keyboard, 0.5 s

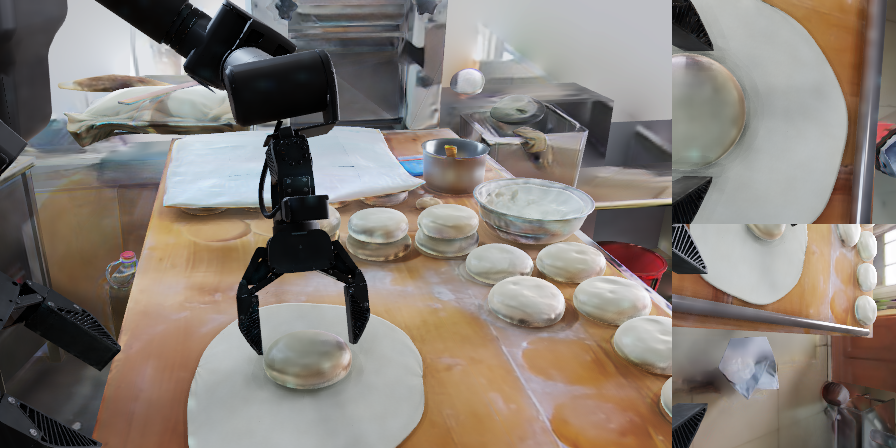R -157 325 389, 71 70 13, 18 0 -98, 108. L -34 468 661, 9 88 -46, -98 0 -20, 108. Camera 487, 0 40 92, 100 0 0

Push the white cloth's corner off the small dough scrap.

R> x1 L> d32 r60 w84 q9 x44
